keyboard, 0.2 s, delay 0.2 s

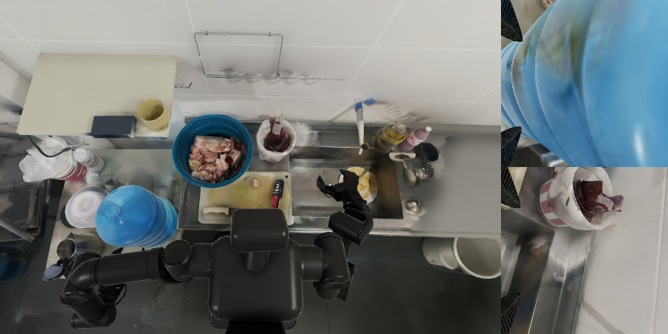R 344 1138 329, -22 58 78, 96 -1 28, 95. L -555 1297 8, 2 69 72, 100 -1 -2, 95. Camera 1506, 0 96 29, 100 0 0

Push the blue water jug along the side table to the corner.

L> a1 s4
